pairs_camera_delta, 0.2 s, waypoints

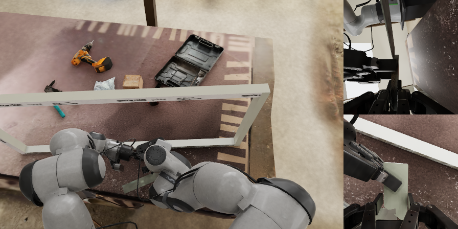R -67 245 1089, -4 32 95, 93 -35 16, 52. L -84 220 1105, 96 26 -5, -4 31 95, 12. Camera 1193, -2 -49 -87

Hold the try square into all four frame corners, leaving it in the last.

R: position x=+1 y=+1 z=+1 rotation rx=+0.0 ry=+0.2 rz=+0.3 grip=+16 | L: position x=+0 y=+0 z=+0 rotation rx=-0.2 ry=-0.1 rz=+0.0 grip=-12
